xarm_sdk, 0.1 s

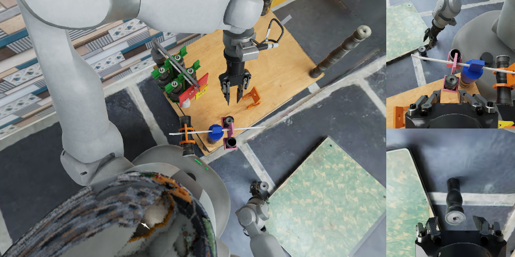R 299 -292 173, 48 -13 -87, 26 97 0, 69. L 394 68 588, -26 -36 -90, -83 55 2, 30. Camera 128 8 1257, 16 14 -98, 67 -75 0
right.set_servo_cartesian([299.2, -292.4, 173.3, -179.9, 30.0, 164.9])
right.set_gripper_position(603)
left.set_servo_cartesian([393.8, 67.5, 588.3, 178.5, -26.4, -122.9])
left.set_gripper_position(267)

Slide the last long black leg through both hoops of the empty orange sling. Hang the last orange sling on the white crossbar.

right.set_servo_cartesian([299.3, -292.3, 173.3, -180.0, 30.0, 164.9])
right.set_gripper_position(616)
left.set_servo_cartesian([466.9, 63.3, 572.2, 180.9, -26.3, -119.0])
left.set_gripper_position(318)
